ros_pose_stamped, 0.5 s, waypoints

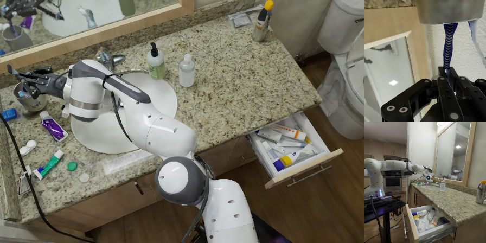R 952 -101 184, 91 41 8, -42 90 13, 11. Camera 195 -18 979, 26 -33 -91, -78 -62 0
pose: {position: {x: 0.9520, y: -0.1012, z: 0.1838}, orientation: {x: -0.099, y: 0.671, z: 0.200, w: 0.707}}
gripper: {position: 0.0108}

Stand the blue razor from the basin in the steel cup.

pose: {position: {x: 0.9550, y: -0.1002, z: 0.1370}, orientation: {x: -0.135, y: 0.745, z: 0.140, w: 0.638}}
gripper: {position: 0.0000}
